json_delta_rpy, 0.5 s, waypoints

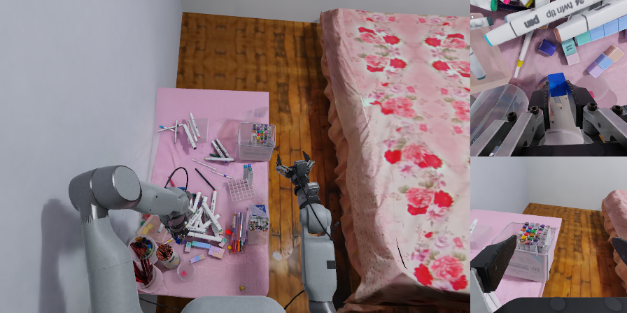R 663 -217 283, 96 14 -26, 15 -99 1, 100. L 362 224 96, -22 9 -97, -45 -89 2, 18. Camera 77 -4 1336, 47 0 -88, 1 -100 0

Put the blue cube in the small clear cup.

{"left": {"position": {"x": -75.8, "y": -48.1, "z": 5.2}, "rotation": {"roll": 5.7, "pitch": -6.5, "yaw": -33.4}, "grip": 0.11}}
